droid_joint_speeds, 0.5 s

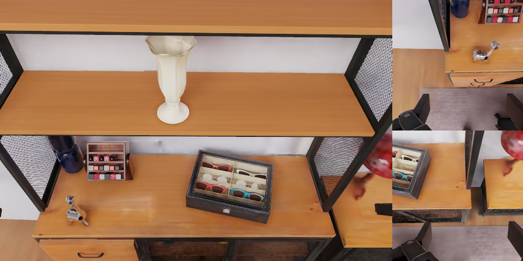R joints -73 -53 -111 -76 82 14, 374 -540 451, 52 1 -85, 0 -100 -1, 88. L joints -45 -54 -111 -85 71 41, 370 536 424, 46 0 -89, -1 -100 0, 88. Camera -9 -7 1173, 67 -2 -74, -1 -100 2

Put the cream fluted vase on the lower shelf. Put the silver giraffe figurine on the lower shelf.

[0.37, -0.01, 0.01, 0.10, -0.17, 0.24, 0.00, -0.08, 0.08, -0.22, 0.28, -0.02, -0.16, 0.00]
